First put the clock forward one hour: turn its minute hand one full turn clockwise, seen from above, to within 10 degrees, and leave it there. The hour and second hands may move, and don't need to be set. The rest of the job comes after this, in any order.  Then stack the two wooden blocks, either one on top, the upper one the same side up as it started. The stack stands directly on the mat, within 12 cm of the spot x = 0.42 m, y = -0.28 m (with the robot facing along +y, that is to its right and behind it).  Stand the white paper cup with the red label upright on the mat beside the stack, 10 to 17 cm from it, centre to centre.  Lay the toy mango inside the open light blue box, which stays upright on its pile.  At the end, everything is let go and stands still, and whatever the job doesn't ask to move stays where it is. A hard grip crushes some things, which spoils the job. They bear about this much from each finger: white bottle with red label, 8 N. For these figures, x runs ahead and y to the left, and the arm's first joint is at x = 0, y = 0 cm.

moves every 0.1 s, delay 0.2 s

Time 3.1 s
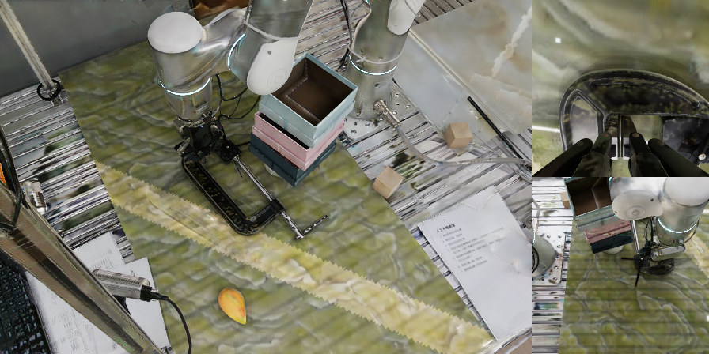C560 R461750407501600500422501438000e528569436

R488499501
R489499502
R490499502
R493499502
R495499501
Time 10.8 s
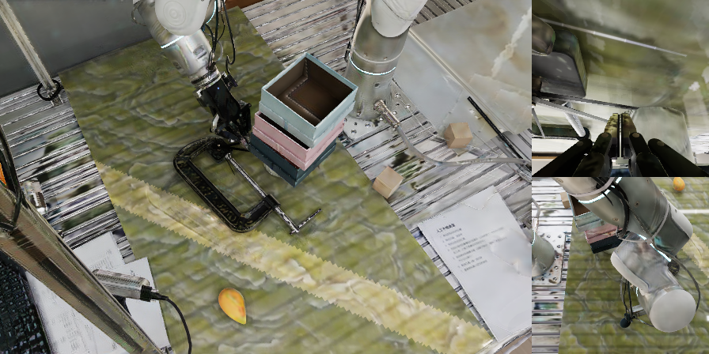C560 R491745414549575455432500427000e515573462

R491498490
R491498490
R493498488
R494499487
R495499484
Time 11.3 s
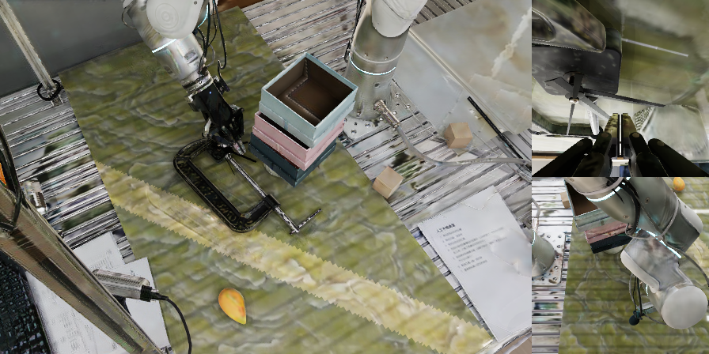C560 R487744410549575455432500427000e513574460

R494498481501499501500
R490498479503499504500
R488498477504498505500
R481497475508498509500
R473498472511499513500
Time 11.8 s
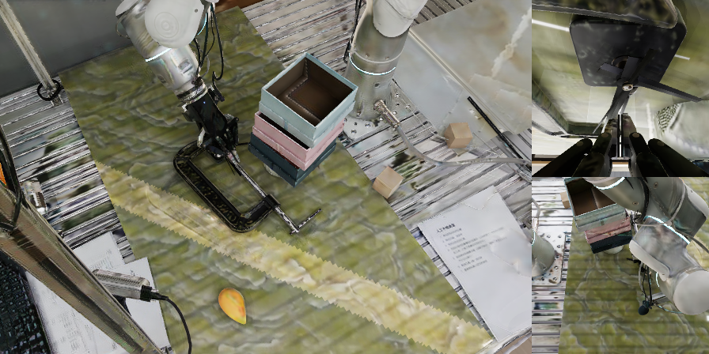C560 R483744402546578457431501427000e514574456

R469497475513498516500
R468498484515497517500
R466499498515497516500
R465499506515498515500
R466501519514500514500
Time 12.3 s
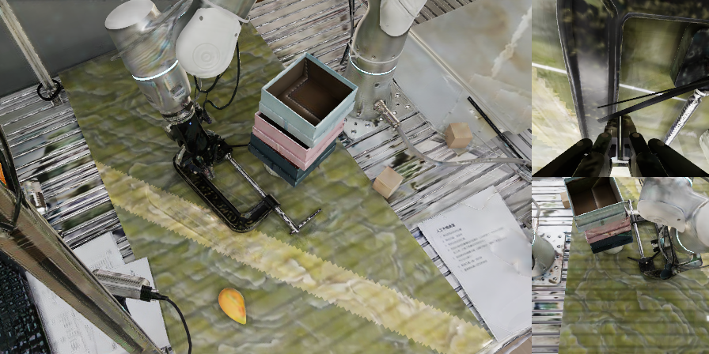C560 R466743392524594477432500427000e522570445

R468501524512499513500
R474503534510499509500
R478503539507500506500
R483503543504501504500
R487503545503501502500
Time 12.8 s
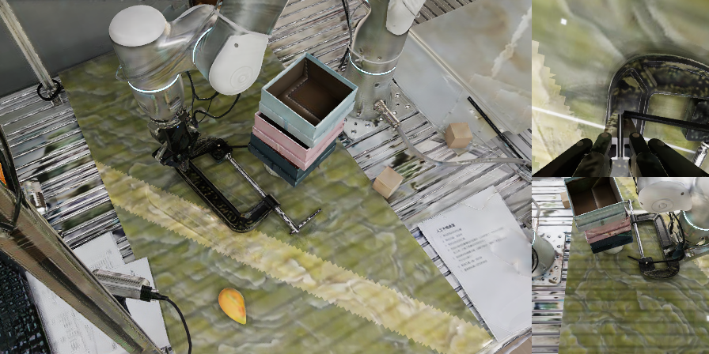C560 R450743400503600497433500426000e526569437

R496503547
R500503548
R509503546
R516504545
R520504537
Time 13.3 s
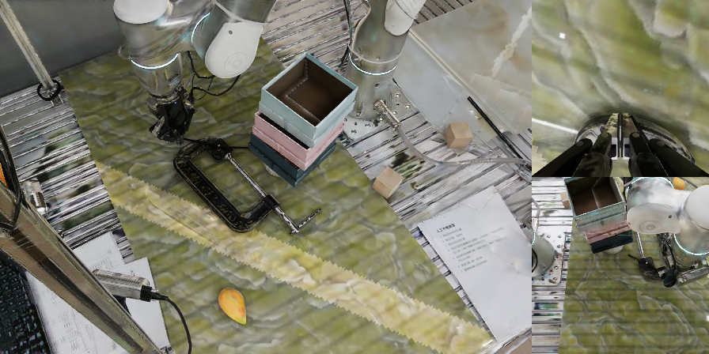C560 R446744420500600500433500426000e526568440

R522504531
R519503522
R516502517
R513502513
R513501512
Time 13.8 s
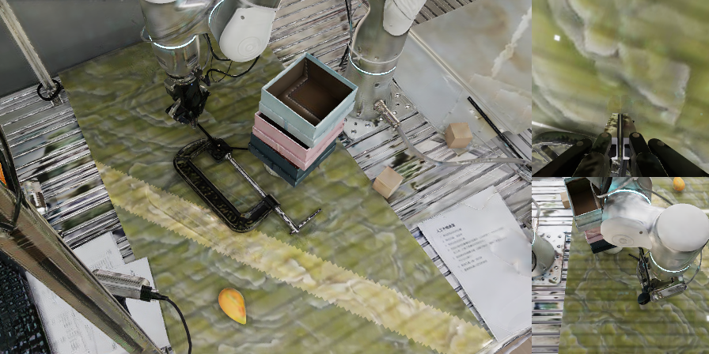C560 R454746434500600500433500426000e529566445

R512501510
R510501509
R506501506
R502500504
R498494502
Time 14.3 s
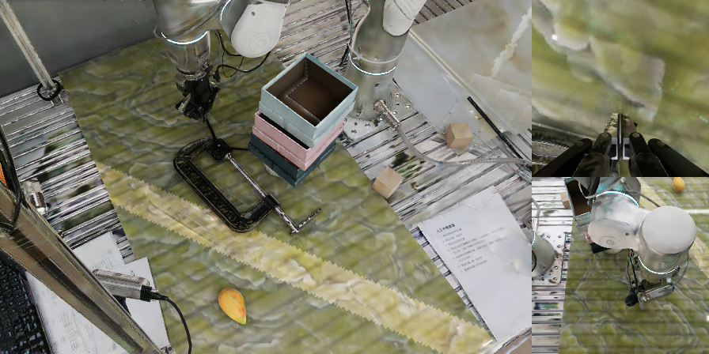C560 R459746437500600500433500426000e532565447

R496488500
R488479494500497501500
R483473489500494501500
R475481476499486501500
R470491466499480502500
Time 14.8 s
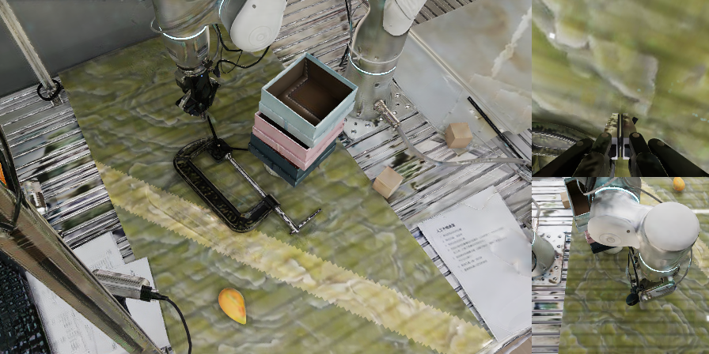C560 R459742437501600501434502425000e534564449

R468500459500475501500
R469505456500471500500
R468505455499473500500
R469504458499475500500
R474503465500479501500
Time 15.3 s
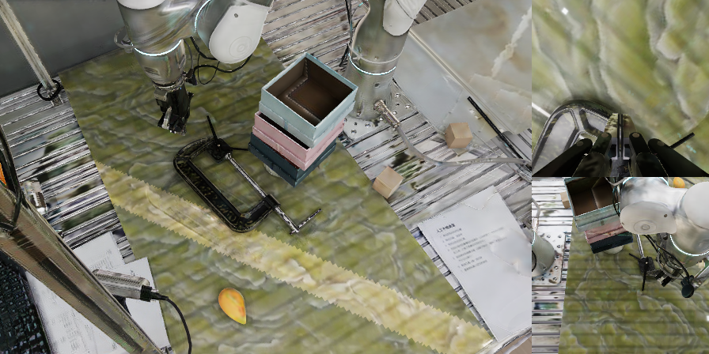C560 R446739420500600501472501404000e529566445

R478503471500483501500
R487503481500489500500
R490502488500494500500
R494501495500497500500
R497500499
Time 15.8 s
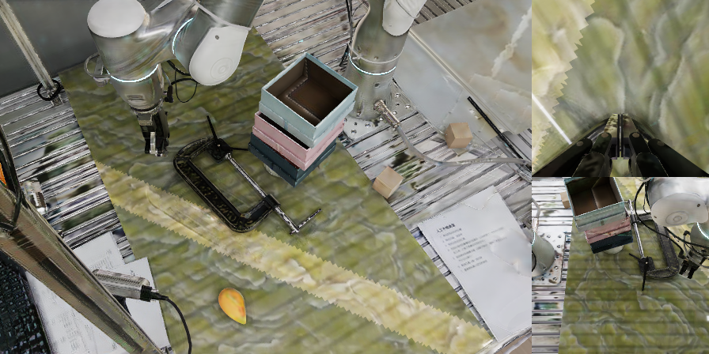C560 R437741406500600500502500400000e521571441

hold
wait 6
R500507500
R500513500
R502521501
R504526502
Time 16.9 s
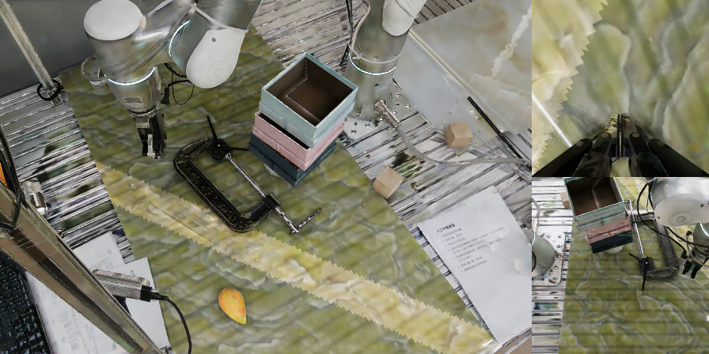C560 R436742405499600500504500400000e520572440

R510520503
R515511503
R514503501
R513500501
R513499500
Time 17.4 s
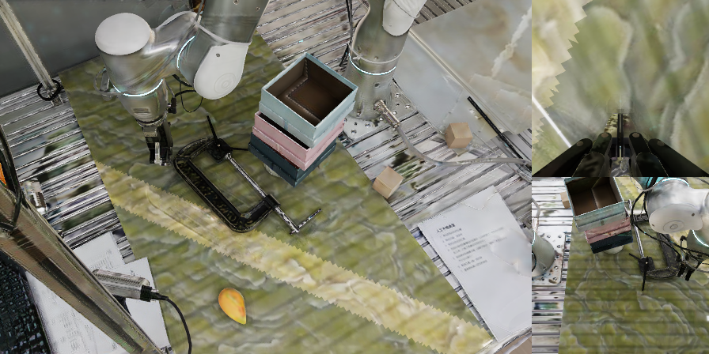C560 R439750406500600500504500400000e517575437

R514500500
R515501501
R514501501
R509501501
R505501500
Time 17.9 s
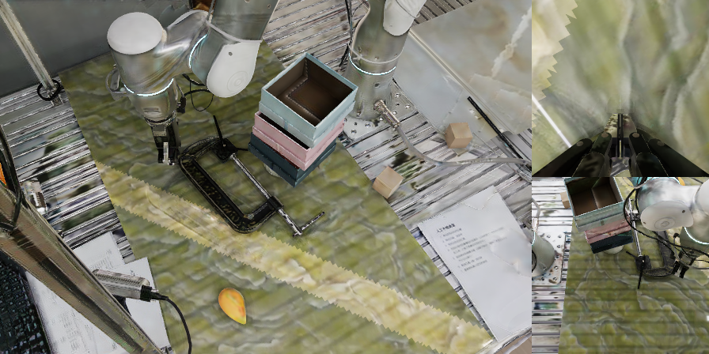C560 R443750406499600500504500400000e519573437

R500498499
R496496499
R493494499
R491493498
R494495498
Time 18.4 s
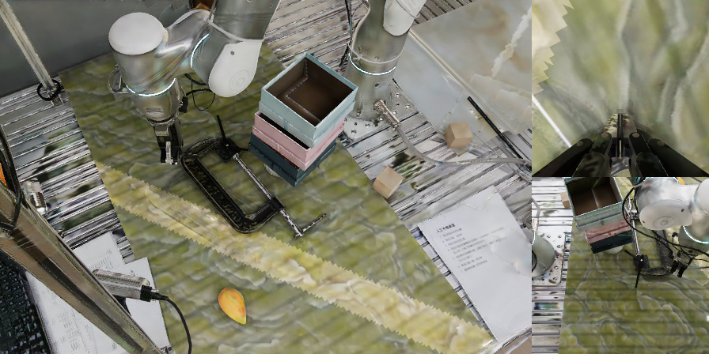C560 R444749406500600501504501400000e520573438

R497497499
hold
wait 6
R500494499
R500489499
R500475498
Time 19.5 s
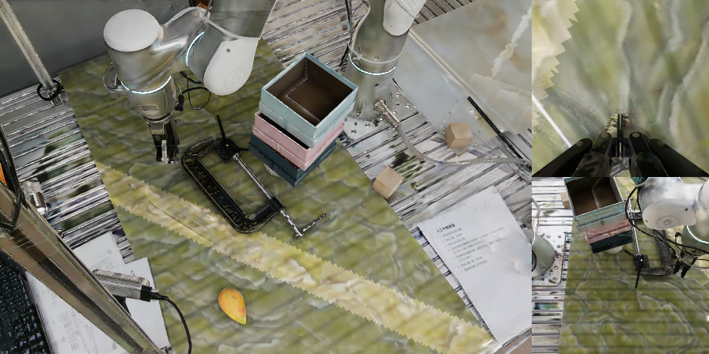C560 R442748406500600501504501400000e520573438

R500463497
R502452489499504500540
R506447483499508500540
R511454473498509500540
R517464465498509500540
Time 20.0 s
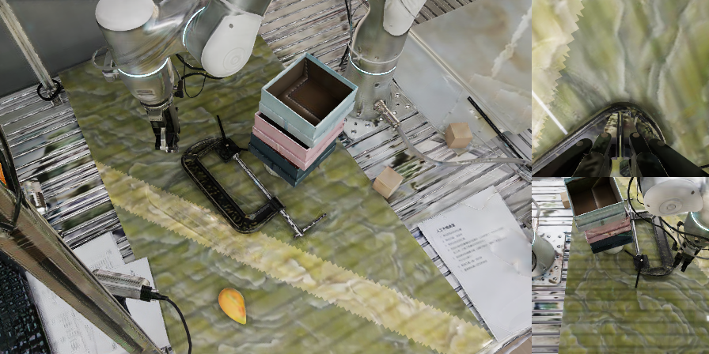C560 R445736407502600501501501400001e528567443

R525482457499510499540
R529494449499511499540
R532501441500510498538
R532503437500510497526
R529504433499510497514
